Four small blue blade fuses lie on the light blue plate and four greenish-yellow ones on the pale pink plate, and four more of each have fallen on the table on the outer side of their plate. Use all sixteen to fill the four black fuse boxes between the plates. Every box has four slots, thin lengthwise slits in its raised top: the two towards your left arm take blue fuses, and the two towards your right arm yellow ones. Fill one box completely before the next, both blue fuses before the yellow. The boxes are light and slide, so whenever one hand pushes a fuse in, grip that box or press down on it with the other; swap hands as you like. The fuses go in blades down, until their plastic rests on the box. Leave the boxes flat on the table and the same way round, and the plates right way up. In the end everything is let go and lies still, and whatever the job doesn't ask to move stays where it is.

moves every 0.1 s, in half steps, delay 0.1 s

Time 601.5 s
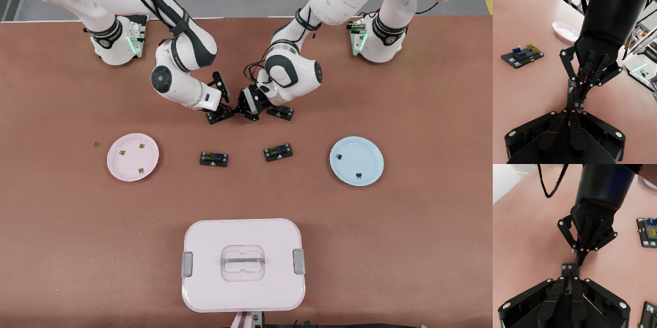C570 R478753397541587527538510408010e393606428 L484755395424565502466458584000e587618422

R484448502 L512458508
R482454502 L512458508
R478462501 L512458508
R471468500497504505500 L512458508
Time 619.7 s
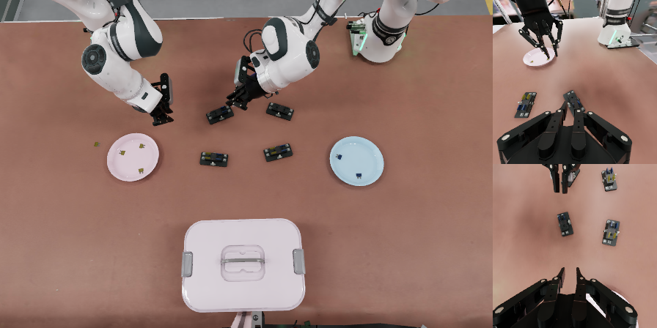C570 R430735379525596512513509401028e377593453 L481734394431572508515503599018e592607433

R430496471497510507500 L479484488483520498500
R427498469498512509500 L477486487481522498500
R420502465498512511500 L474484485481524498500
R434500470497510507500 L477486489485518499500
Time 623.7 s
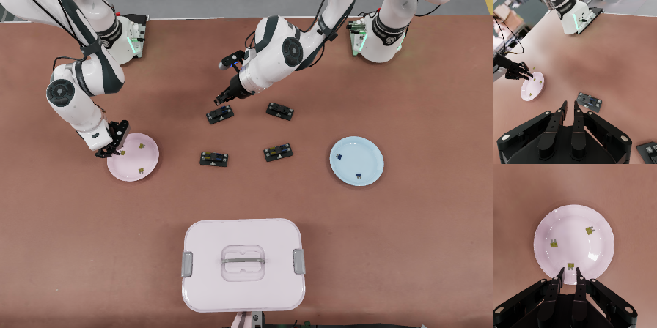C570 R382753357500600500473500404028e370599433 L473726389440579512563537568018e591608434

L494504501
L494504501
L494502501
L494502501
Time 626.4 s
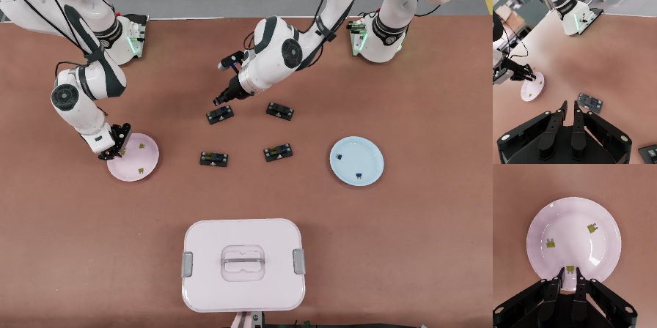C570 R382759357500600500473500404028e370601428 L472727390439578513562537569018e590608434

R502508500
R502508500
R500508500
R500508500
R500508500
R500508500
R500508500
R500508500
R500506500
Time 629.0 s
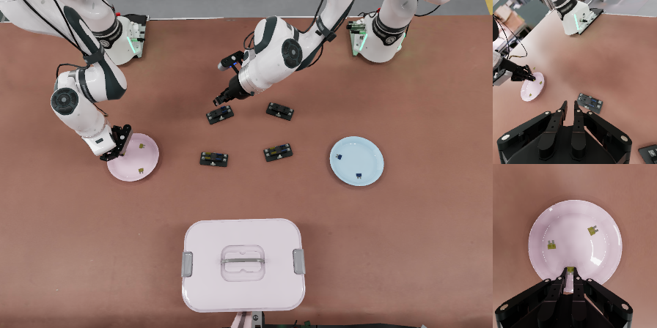C570 R384758357502600504476505403017e370601428 L472727390439578513562537569018e590608434

R580384529522466469490
R589396533520468469490
R587414534516470470490
R592430537514472470490
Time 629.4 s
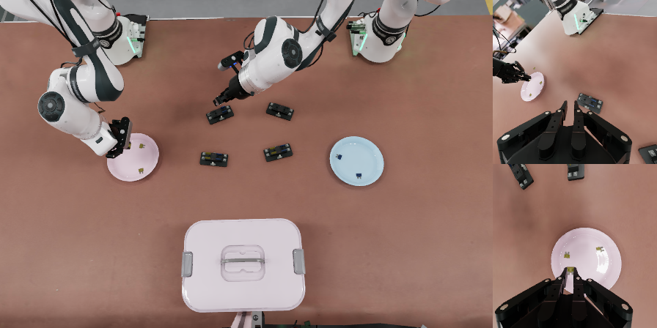C570 R396745360514597519493520402017e370599433 L472727390439578513562537569018e590608434

R594438536515472468490
R592442535513474468490
R598446533513474466490
R604450532513474464490
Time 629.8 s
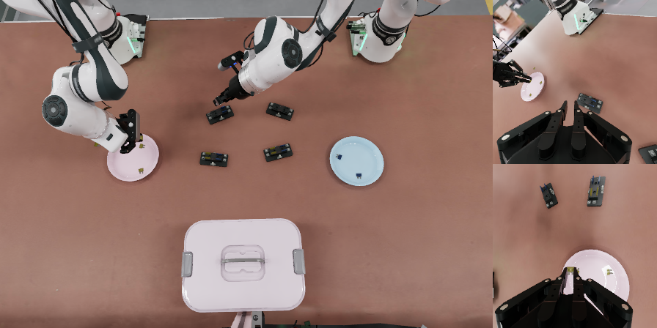C570 R408740364522594528508527404017e371598434 L472727390439578513562537569018e590608434

R601456531513474464490
R605462530514474462490
R609468529514474460490
R609470527514476460490
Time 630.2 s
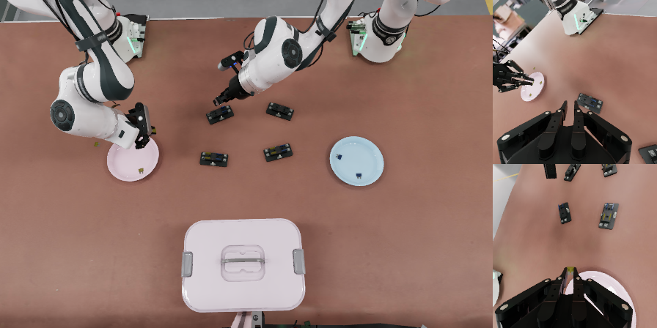C570 R420737369529588537522531408017e372600432 L472727390439578513562537569018e590608434

R612472526513476458490
R615470528513476456490
R610470526511478457490
R613470528511478457490
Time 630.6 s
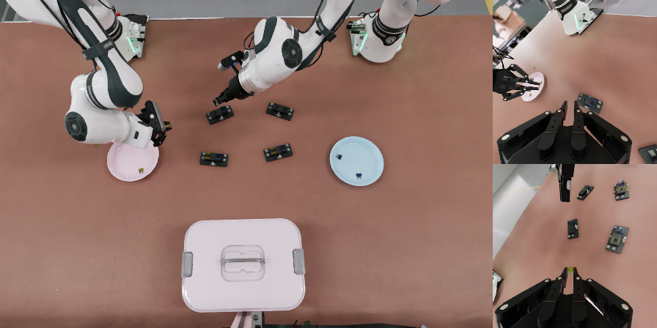C570 R434737373538580546537533413017e373603426 L472727390439578513562537569018e590608434

R615470528510478455490
R613468528510480455490
R615470530510480453490
R615470530509482451490
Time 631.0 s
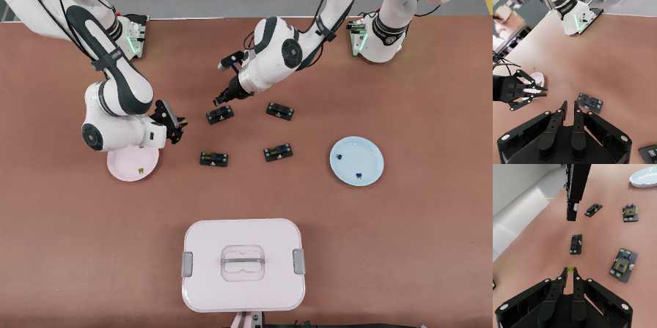C570 R445737376544573553548531418017e374607421 L472727390439578513562537569018e590608434

R609470527508482453490
R600470527508484453490
R591468523508484453490
R581466521506486456490
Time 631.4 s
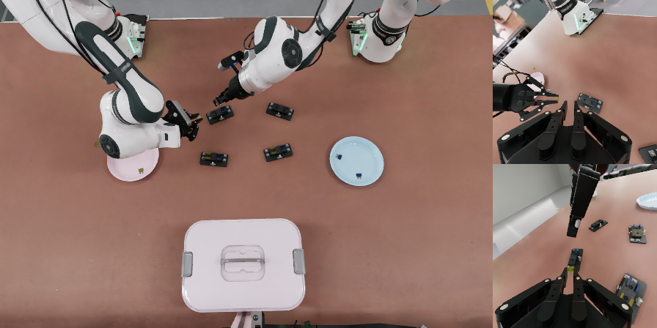C570 R459738381551561561561525424017e375613413 L472727390439578513562537569018e590608434

R567464514505490460490
R560462511503492460490
R554458511503492460490
R549456509503494460490
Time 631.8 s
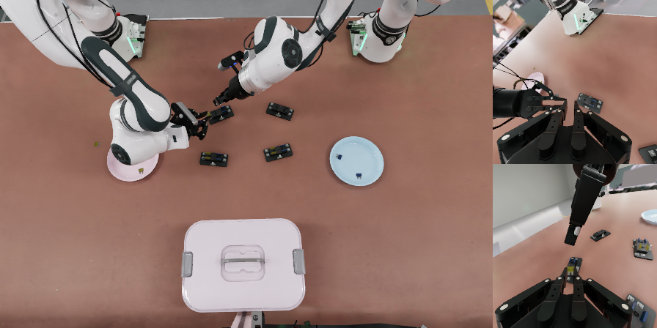C570 R465740384554553565567519428017e375618408 L472727390439578513562537569018e590608434

R545454508504494462490
R543454507504496464490
R540454505504496462490
R540452505504496462490
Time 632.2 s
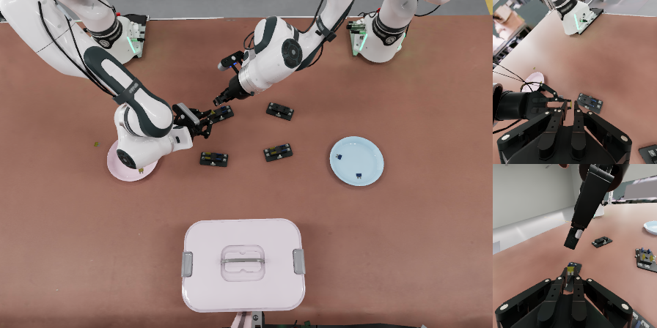C570 R468740386557547568571514431017e374622405 L472727390439578513562537569018e590608434

R535452502503498467490
R531450499502500473490
R526450496501502477490
R524446497500502480490
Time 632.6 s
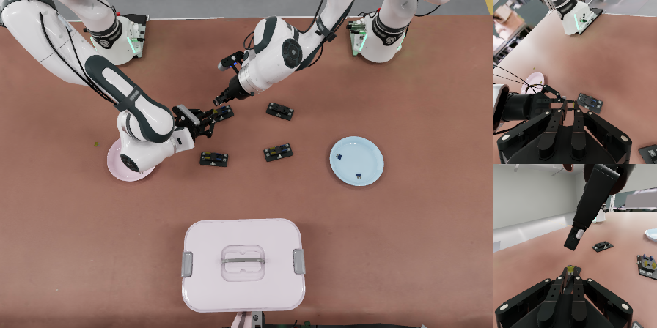C570 R469741387558542570573510433017e374625403 L472727390439578513562537569018e590608434

R524446497500502480490
R522446497500502482490
R522446497500502482490
R522446497500502482490
R522448497500502482490
R522448497500502482490
R522448497500502482490
R522448497500502482490
R520448498500502482490
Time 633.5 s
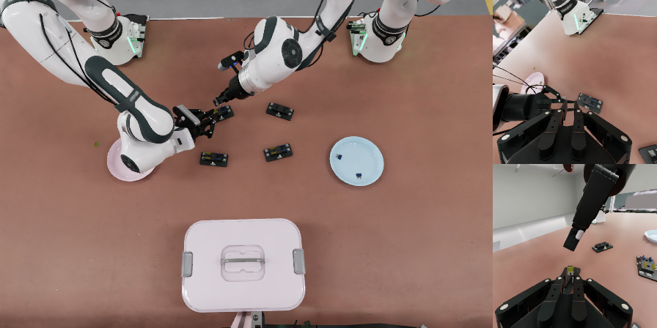C570 R470740387559541570574508433017e373625403 L472727390439578513562537569018e590608434

R516456497501502485490
R505470497500502492490
R504478499
R504482501
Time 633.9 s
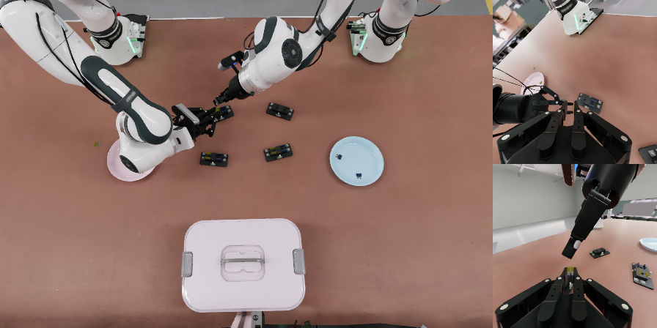C570 R472737386561538570573506432017e372625403 L472727390439578513562537569018e590608434

R505482503
R505482503
R500484502
R500486502
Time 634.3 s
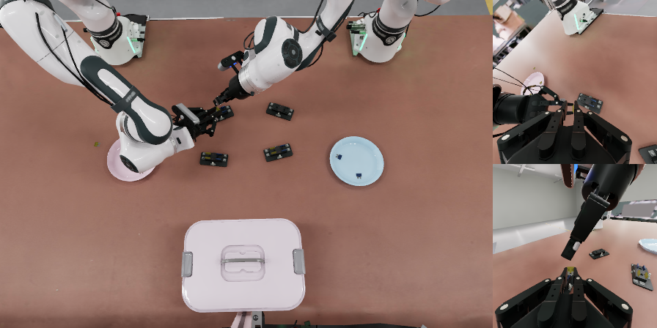C570 R472736386562537569573505432017e372625403 L472727390439578513562537569018e590608434

R498488500
R498488500
R498488502
R498488502
R498488502
R498488502
R498488502
R498488502
R498490502
R497492503
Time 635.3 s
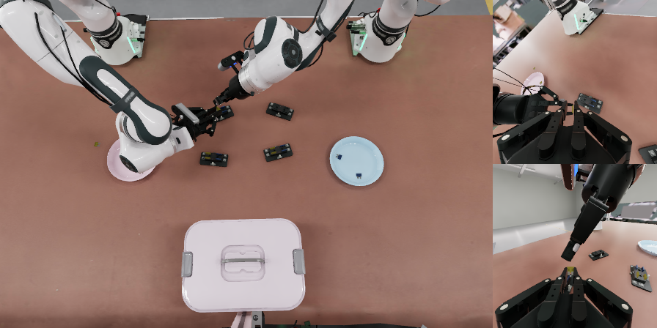C570 R473735386562536569573504432017e372625403 L472727390439578513562537569018e590608434

R497496503
R497498503
R497502505
R495504507
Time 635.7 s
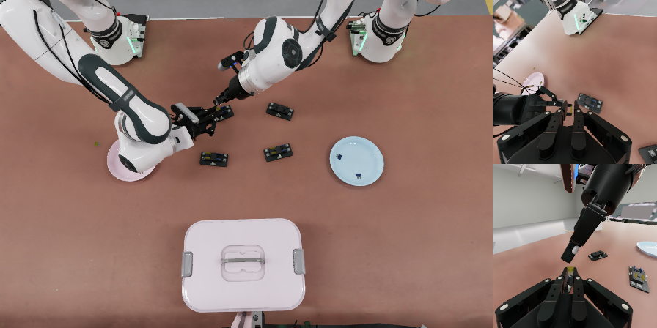C570 R473734385562537569573504432017e372624403 L472727390439578513562537569018e590609434

R495504507
R495504507
R497504507
R497504507
R497504505
R497504505
R497504503
R497504503 L500506498
R497502503 L499512496
R497502503 L499518494
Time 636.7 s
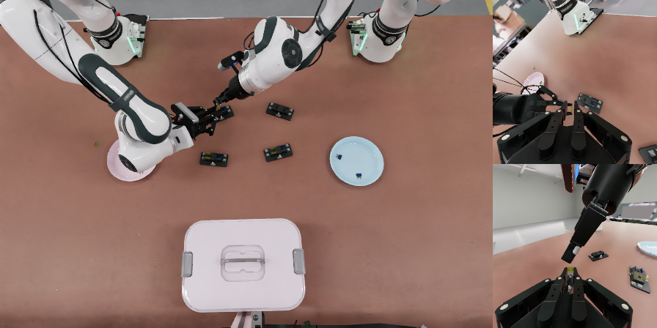C570 R473734386562536569573504432017e372624403 L472727389439579513562537569018e590609434

R497504503 L497516495
R497504503 L494516493
R497504503 L490516492
R497504503 L490512492
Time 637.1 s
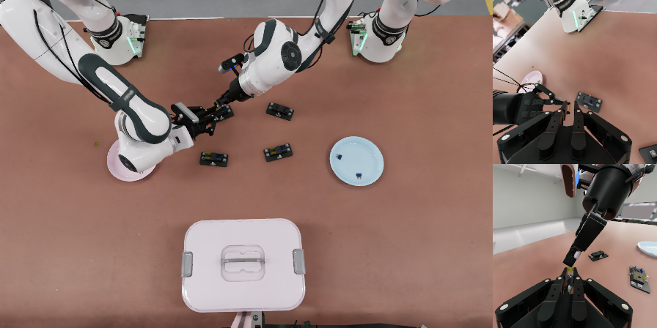C570 R473734386562536569573504432017e372624403 L473730389440579513563537569018e589610433

R497504503 L490508494
R497504503 L492504494
L493500495
L493498497
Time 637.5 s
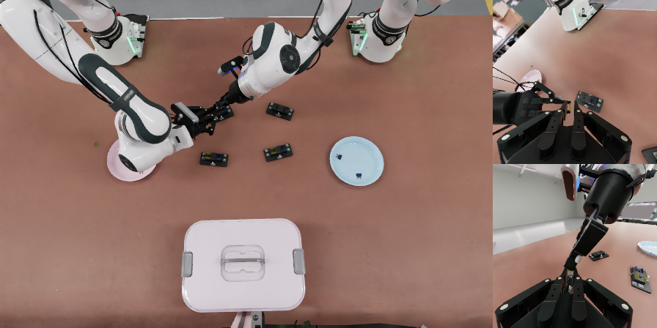C570 R472734386562536569573504432017e372624403 L472732389440579513563537569018e588611432

L495498497
L495498497
L497498497
L497498497
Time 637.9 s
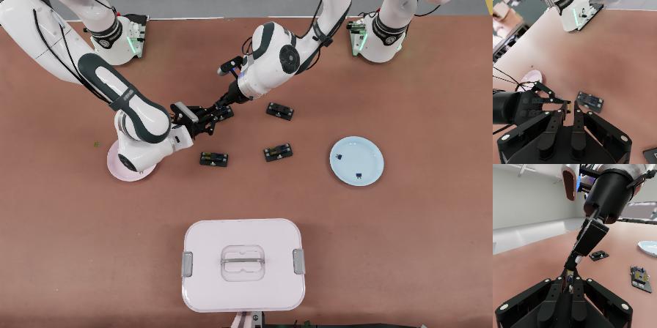C570 R472734386562537569573504432017e372623403 L472731388440579512563537569018e588611432

L497498497
L497498497
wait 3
L500500500500500500482
L500500502500500500482
L500500502500500500483
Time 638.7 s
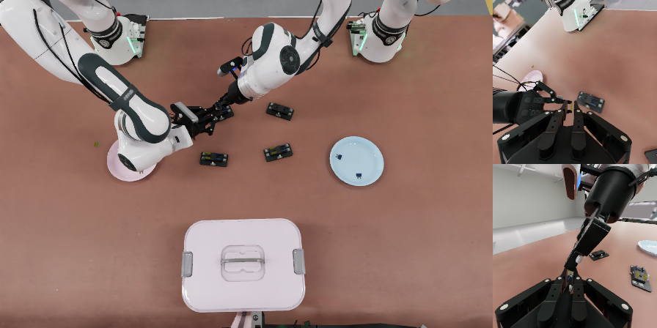C570 R472734386562537569573504432017e372623403 L471731388439579513562537569011e588611431

hold
hold
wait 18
R502498500500500500514
R502498500500500500513
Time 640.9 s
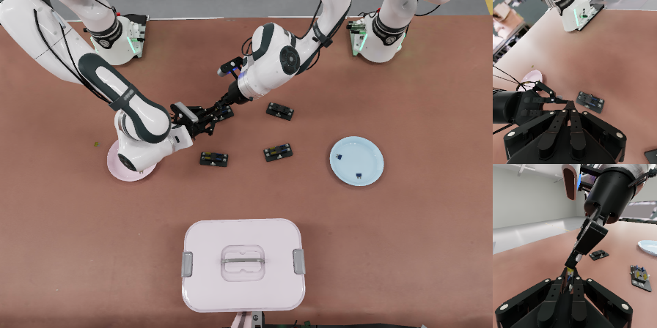C570 R472735386562537569573504432017e372623404 L472732388439579513562537569003e588611431

R502498500500500500513
R502498500500500500505
R497498495 L504502499
R493500489 L506502499
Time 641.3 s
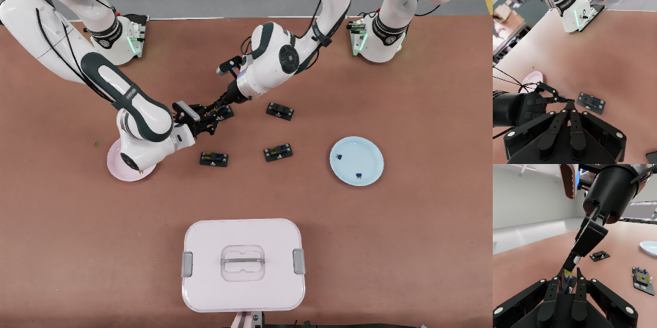C570 R473734388561537570574504433029e373623404 L471731388439578512562538569003e588611431

R492500490 L506502499
R492500492 L506502499
R492500494 L506502499
R493502495 L506502499
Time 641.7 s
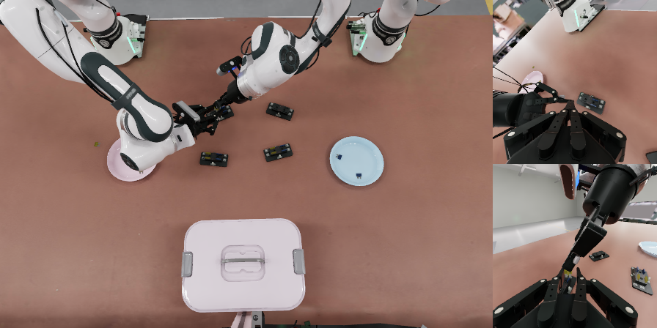C570 R473734387562537569574504432029e373623404 L471731388439578512562538569003e588611431

R493502495 L506502501
R485506489 L507498503
R480510482 L507496505
R477508479501502504500 L511496504503494497498
R477506481502502508500 L515496505507488494498
R475504481503504514500 L524498507512474489498
R471502482505506521500 L531502511515462486498
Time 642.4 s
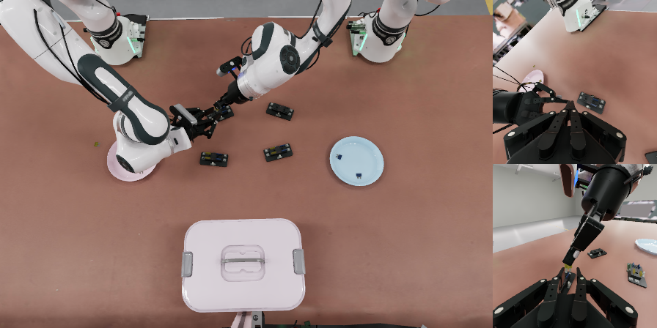C570 R471735383563538568572505431029e372623404 L471731387439578512559535573003e588611432

R463506480506508527500 L526510523517456484498
R454510478507508529500 L516518533517454484498
R451524484505508532471 L500524537517452484498
R450538495505508534471 L489530535515452484498
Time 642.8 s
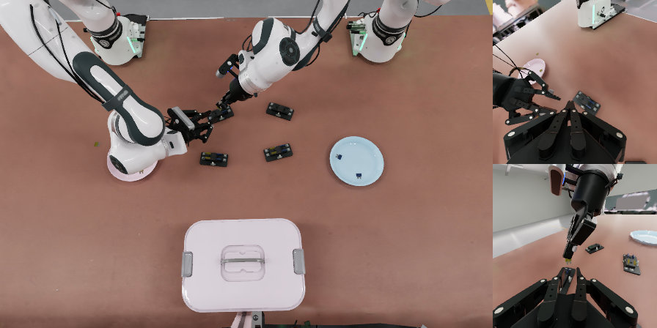C570 R467735379563542565566514426028e372622405 L473732390442581506542524587003e586610436

R455554510504508536472 L482534529515452484498
R462562523504508536489 L478540521513452487498
R471566533504508536500 L475548516513452487498
R478564538504508536500 L472554510511452487498
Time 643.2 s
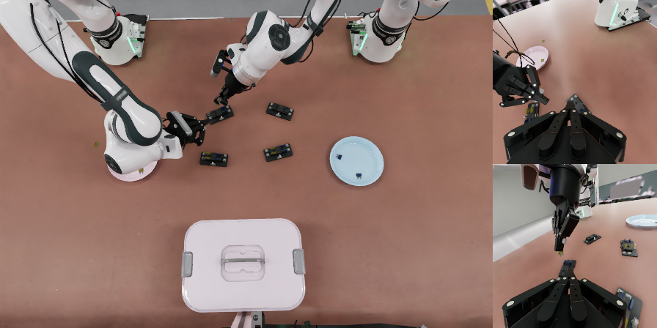C570 R464740378562547562559523423000e373621405 L471735395445584500523515596003e582611441

R484560538504508534500 L470556505510452490498
R488552538503508532500 L467552499508456492498
R487540532502506526500 L470544496505466495498
R488534529501506524500 L474540494503468495498
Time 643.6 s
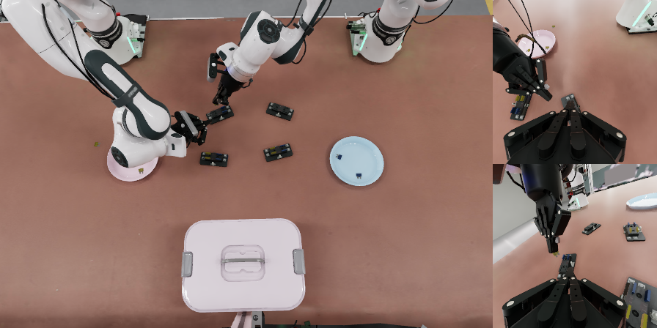C570 R465748382559554559551532420000e376621406 L468742398450586494497506600003e575614447

R489528525501506524500 L477534491503470495498
R491524523503506522500 L479530490503470495498
R490520521502506520500 L482524492501478496498
R490518521502508520500 L482524492502474498498
